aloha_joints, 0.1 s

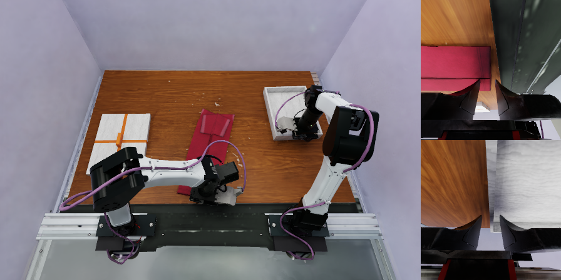R joints -9 117 82 -56 0 -104, 366 -403 31, -2 0 -100, 100 6 -2, 44. L joints -71 104 61 -49 0 32, 112 58 20, 0 0 -100, -98 21 0, 36. Camera -118 20 844, 49 -1 -87, 0 -100 2
[-1.234, 1.807, 1.072, -0.855, -0.004, 0.562, 0.42, -0.164, 2.050, 1.426, -0.974, -0.005, -1.810, 0.51]

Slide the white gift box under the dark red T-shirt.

[-1.235, 1.816, 1.072, -0.864, -0.002, 0.567, 0.42, -0.164, 2.050, 1.426, -0.974, -0.005, -1.810, 0.51]
